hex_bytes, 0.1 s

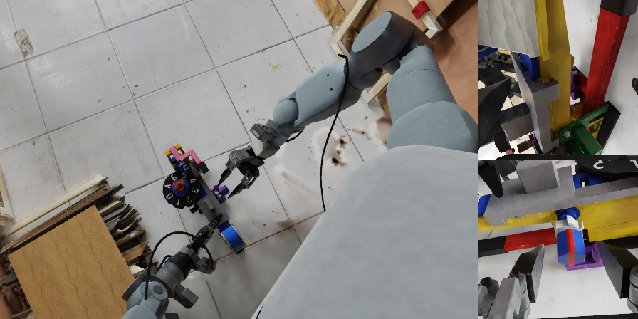R -41 1112 282, -61 57 -55, -57 17 81, 51. L -68 1125 187, 51 45 73, -38 88 -28, 101. Camera 1181, 0 95 32, 100 0 0

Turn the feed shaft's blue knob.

7F97E18027FB8077F17BA800800800800800800009
